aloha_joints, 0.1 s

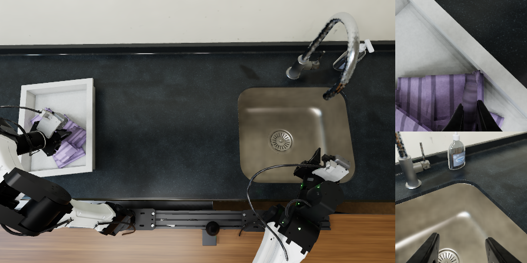R joints -33 15 17 -22 -4 -1, 201 -374 192, 82 -46 -35, -49 -87 0, 34. L joints 50 104 78 -60 32 94, 286 459 120, 43 -30 -85, -68 -73 -8, 12. Camera 93 -20 915, 24 3 -97, 1 -100 -3
[0.879, 1.819, 1.357, -1.055, 0.557, 1.641, 0.12, -0.582, 0.270, 0.302, -0.383, -0.074, -0.014, 0.34]

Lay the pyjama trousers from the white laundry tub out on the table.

[0.914, 1.671, 1.327, -1.076, 0.690, 1.485, 0.00, -0.582, 0.270, 0.302, -0.383, -0.074, -0.014, 0.34]
